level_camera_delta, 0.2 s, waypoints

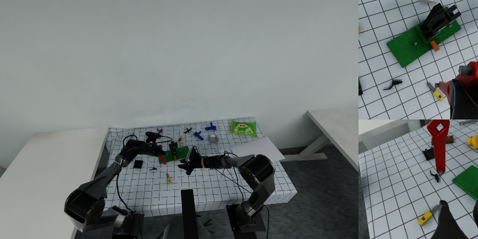R -11 803 363, -85 49 19, 33 23 92, 29. L -132 732 405, 33 87 35, 91 -20 -36, 10. Camera 984, -2 75 66, 100 3 0

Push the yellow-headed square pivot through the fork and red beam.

R464491515505511509501 L482487504513502509490
